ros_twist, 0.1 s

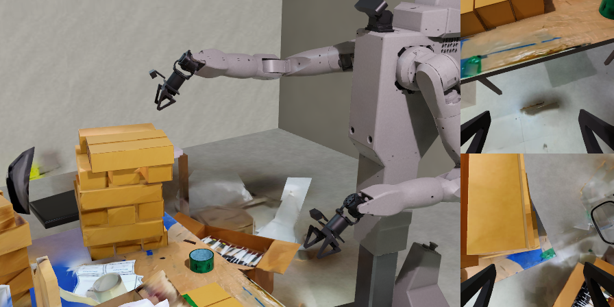R 823 -402 495, 61 -10 -79, -15 -99 0, 89. L 473 270 126, 77 7 -63, -2 -99 -13, 89. Base. Head -8 46. Camera 1301 1684 1060, -33 -88 -34, -94 35 0

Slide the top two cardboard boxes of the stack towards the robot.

right_twist: {linear: {x: 0.000, y: 0.000, z: 0.000}, angular: {x: 0.00, y: 0.00, z: 0.00}}
right_gripper: {position: 0.089}
left_twist: {linear: {x: 0.000, y: 0.000, z: 0.000}, angular: {x: 0.00, y: 0.00, z: 0.00}}
left_gripper: {position: 0.089}
cmd_vel: {linear: {x: 0.046, y: 0.016}, angular: {z: 0.03}}
head: {pan: 0.00, tilt: 0.00}
